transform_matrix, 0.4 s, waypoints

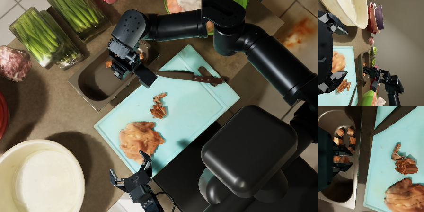R 504 18 56, 7 14 -99, -15 98 13, 23. L 260 222 139, 96 -16 -24, -17 -99 -1, 107. Camera 206 108 1012, 11 -11 -99, -68 -73 0
right matrix: -0.986 -0.150 0.067 0.504 -0.140 0.981 0.137 0.018 -0.086 0.126 -0.988 0.056; gripper: 0.023
left matrix: 0.237 -0.172 0.956 0.260 -0.055 -0.985 -0.163 0.222 0.970 -0.014 -0.243 0.139; gripper: 0.107

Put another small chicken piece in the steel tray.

right matrix: -0.987 -0.149 0.063 0.503 -0.140 0.981 0.135 0.021 -0.082 0.125 -0.989 0.035; gripper: 0.018
